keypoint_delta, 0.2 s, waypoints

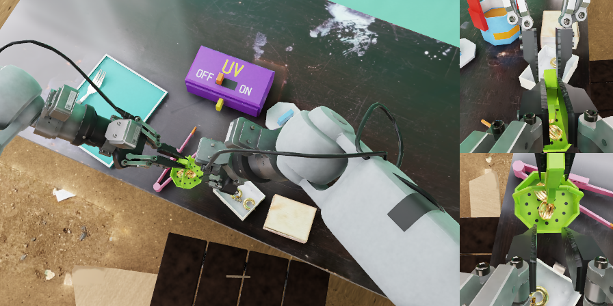R -46 774 197, -49 86 12, 23 0 97, 22. L -85 741 206, 82 53 -19, -22 -2 -98, 9. Camera 863, 0 96 29, 100 0 0

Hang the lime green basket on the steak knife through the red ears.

R530491490492498489502499518 L500500500502501509498500492
